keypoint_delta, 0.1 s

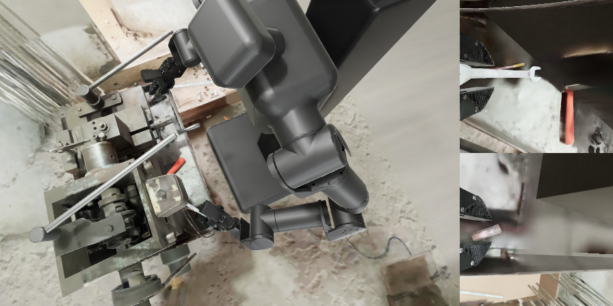R -361 1141 567, -57 80 -19, -46 -12 88, 30. L -119 1108 32, -60 75 28, 52 10 85, 30. Camera 1164, 0 97 24, 100 0 0

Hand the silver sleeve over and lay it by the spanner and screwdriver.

R498503499502500496498499504 L500500500498499496502500504
